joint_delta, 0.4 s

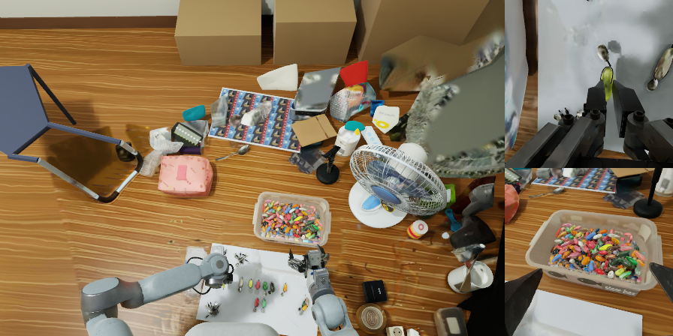R joints -90 66 21 115 22 -26 8, 427 -194 234, 81 16 -56, 17 -99 -3, 101. L joints 23 -55 57 -89 -124 22 -63, 325 114 56, 0 0 -100, 3 -100 0, 9. Camera 68 -41 1560, 46 3 -89, 1 -100 -2

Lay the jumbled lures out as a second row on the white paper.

L389465670493674706668497
